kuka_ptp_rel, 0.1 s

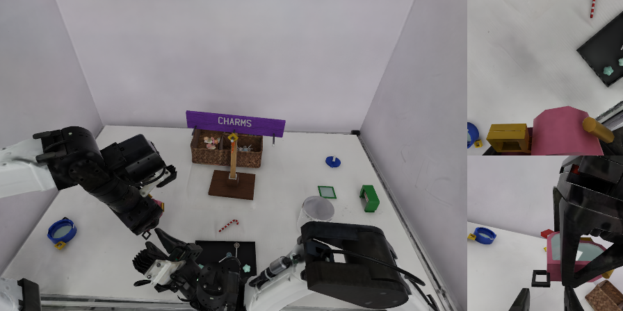R joints 86 131 67 72 37 -39, 138 153 168, 65 75 11, 59 -59 56, 27. L joints -57 79 74 -70 -12 -14, 188 186 199, 32 -8 -94, -64 -76 -15, 67. Camera -163 -11 691, 75 0 -67, 2 -100 2

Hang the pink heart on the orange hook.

R: PTP_REL {A1 0.08, A2 -0.02, A3 0.00, A4 -0.02, A5 0.07, A6 -0.01}
R: GRIP(26.7)
L: PTP_REL {A1 -0.05, A2 -0.13, A3 -0.19, A4 0.17, A5 -0.15, A6 -0.23}
L: GRIP(62.9)
